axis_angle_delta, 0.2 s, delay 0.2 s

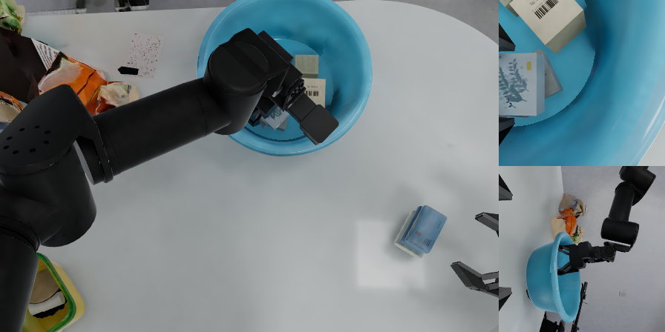R 279 -325 129, 50 87 0, 87 -50 0, 85. L 527 1 66, 18 0 -98, -74 66 -14, 66. Camera 156 17 848, 30 2 -95, 5 -100 0

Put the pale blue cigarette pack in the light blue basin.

right position: 0.0 0.0 0.0; gripper: 8.6
left position: -1.1 0.1 5.4; rotation: 0.74 0.30 0.60 0.3; gripper: 6.9
